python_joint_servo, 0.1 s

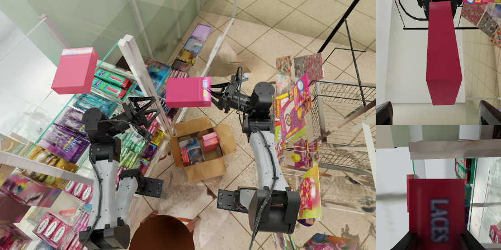R joints 6 73 55 17 -67 90, 318 -40 921, 29 96 -2, -3 -1 -100, 31. L joints 16 39 41 -1 68 89, 230 134 930, 61 -79 1, 0 -1 -100, 75. Camera -72 -74 1496, 40 13 -91, 16 -98 -7
right.servo_j([0.106, 1.282, 0.958, 0.292, -1.170, 1.565])
right.gripper.move(0.031)
left.servo_j([0.275, 0.680, 0.710, -0.020, 1.184, 1.559])
left.gripper.move(0.075)

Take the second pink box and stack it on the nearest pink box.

right.servo_j([0.102, 1.276, 0.966, 0.285, -1.160, 1.565])
right.gripper.move(0.025)
left.servo_j([0.277, 0.677, 0.711, -0.035, 1.184, 1.573])
